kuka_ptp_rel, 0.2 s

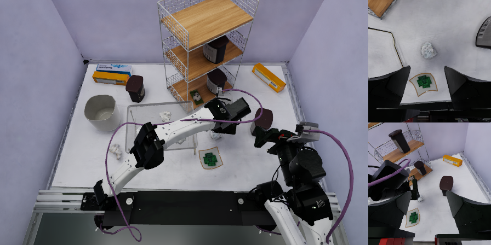R joints 14 11 40 -35 14 17, 182 -293 287, 100 2 -9, -1 -96 -27, 91. L joints -63 137 134 -65 -25 -51, 285 -139 111, 52 -7 -85, -14 -99 -1, 79. Camera -156 -10 940, 49 2 -87, 0 -100 -2

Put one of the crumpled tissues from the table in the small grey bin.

L: PTP_REL {A1 0.25, A2 0.46, A3 -0.89, A4 0.96, A5 0.33, A6 -0.33}
